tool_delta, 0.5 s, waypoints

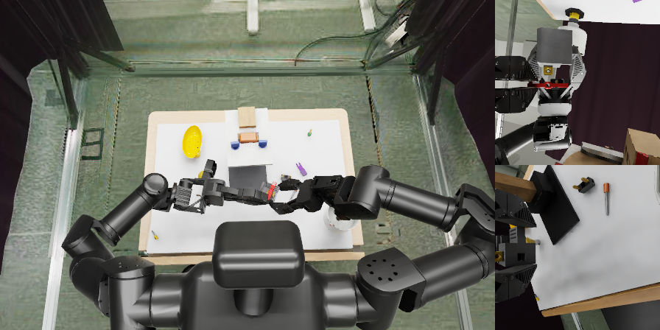R 101 1155 305, -62 76 18, -41 -12 -90, 59. L 56 1093 282, 99 -5 -14, -3 -99 16, 9. Camera 1334, 1 94 34, 100 -1 0

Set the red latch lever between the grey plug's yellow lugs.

R500500500500499499487 L502488499500500499491
